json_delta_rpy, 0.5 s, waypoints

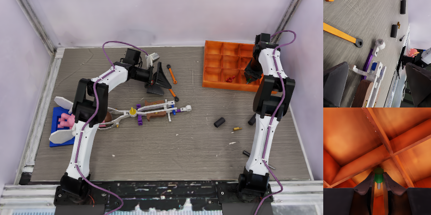R 518 -422 22, 27 -20 -94, -62 -78 -1, 13. L 439 -16 70, -4 -92 -38, -24 -36 90, 89. Camera -162 -9 962, 49 1 -87, -1 -100 -2

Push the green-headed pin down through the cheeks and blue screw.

{"right": {"position": {"x": -13.1, "y": 15.0, "z": 74.0}, "rotation": {"roll": 0.2, "pitch": 1.5, "yaw": 10.4}, "grip": 0.00}, "left": {"position": {"x": 0.1, "y": 0.0, "z": 0.0}, "grip": 1.00}}
